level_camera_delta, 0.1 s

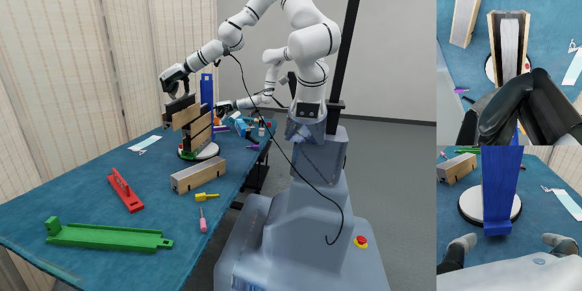R -21 370 1237, -54 46 -70, -83 -14 54, 88, tips -5 73 142, -12 149 152, -15 87 76, -34 79 72, -51 80 66. L -156 190 880, 7 97 25, -93 -3 36, 15, tips 1 95 118, 21 114 147, 21 87 84, 37 78 73, 54 80 67. Camera 486, 0 40 92, 100 1 0

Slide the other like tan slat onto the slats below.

R500500500500500500504t500501500i500500500 L511500530500500500485t500500500i500499500r500500500
